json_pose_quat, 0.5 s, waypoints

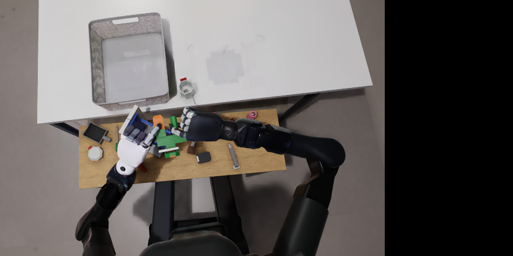R 394 3 315, 13 79 -60, -19 62 76, 17, tips -54 93 159, -59 132 171, -48 91 112, -66 101 104, -85 106 97. L 391 42 321, 68 -73 -4, -6 -10 99, 35, tips -5 92 163, -6 152 170, 13 109 112, 26 107 111, 47 108 113. Camera 208 -24 1061, 22 -3 -97, -16 -99 -1
{"right": {"position": [0.394, 0.003, 0.315], "rotation": [0.103, -0.056, 0.893, 0.434], "gripper": 0.017, "thumb": [-0.054, 0.093, 0.159], "index": [-0.059, 0.132, 0.171], "middle": [-0.048, 0.091, 0.112], "ring": [-0.066, 0.101, 0.104], "little": [-0.085, 0.106, 0.097]}, "left": {"position": [0.391, 0.042, 0.321], "rotation": [0.630, 0.685, 0.225, 0.288], "gripper": 0.035, "thumb": [-0.005, 0.092, 0.163], "index": [-0.006, 0.152, 0.170], "middle": [0.013, 0.109, 0.112], "ring": [0.026, 0.107, 0.111], "little": [0.047, 0.108, 0.113]}}

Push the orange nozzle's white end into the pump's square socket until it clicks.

{"right": {"position": [0.388, 0.006, 0.310], "rotation": [0.096, -0.068, 0.894, 0.432], "gripper": 0.000, "thumb": [-0.054, 0.092, 0.159]}, "left": {"position": [0.399, 0.049, 0.320], "rotation": [0.629, 0.682, 0.236, 0.291], "gripper": 0.043}}
